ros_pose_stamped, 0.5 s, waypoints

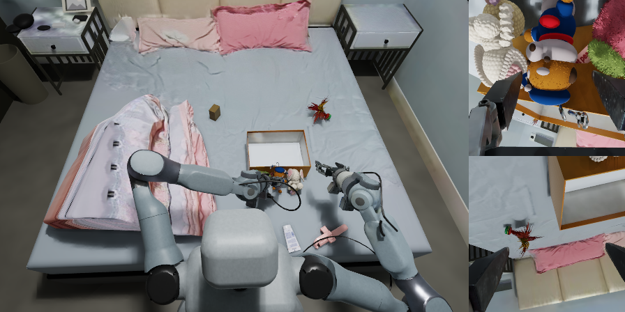R 442 -389 211, 80 7 -59, 4 98 18, 90. L 439 -187 105, 49 -50 -71, 45 85 -28, 65. Camera -92 5 1153, 53 -1 -85, -4 -100 -2
right_pose: {position: {x: 0.4421, y: -0.3893, z: 0.2111}, orientation: {x: 0.059, y: 0.891, z: 0.071, w: 0.445}}
right_gripper: {position: 0.0900}
left_pose: {position: {x: 0.4389, y: -0.1868, z: 0.1051}, orientation: {x: 0.177, y: 0.908, z: -0.213, w: 0.314}}
left_gripper: {position: 0.0647}

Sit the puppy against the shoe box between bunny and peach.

right_pose: {position: {x: 0.4422, y: -0.3892, z: 0.2111}, orientation: {x: 0.060, y: 0.893, z: 0.069, w: 0.441}}
right_gripper: {position: 0.0903}
left_pose: {position: {x: 0.4118, y: -0.1157, z: 0.1651}, orientation: {x: 0.217, y: 0.900, z: -0.230, w: 0.302}}
left_gripper: {position: 0.1012}
